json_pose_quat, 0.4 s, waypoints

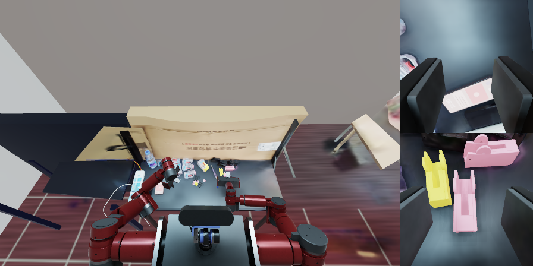R 488 -167 67, 71 -5 -71, -7 -100 0, 49. L 401 216 147, -1 0 -100, -94 34 1, 35. Camera -90 5 1241, 65 2 -76, 2 -100 -2
{"right": {"position": [0.488, -0.167, 0.067], "rotation": [0.015, 0.923, -0.031, 0.382], "gripper": 0.049}, "left": {"position": [0.401, 0.216, 0.147], "rotation": [0.003, 0.575, -0.818, -0.002], "gripper": 0.035}}

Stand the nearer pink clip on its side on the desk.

{"right": {"position": [0.489, -0.166, 0.056], "rotation": [0.015, 0.923, -0.032, 0.383], "gripper": 0.033}, "left": {"rotation": [0.000, 0.576, -0.818, -0.001]}}
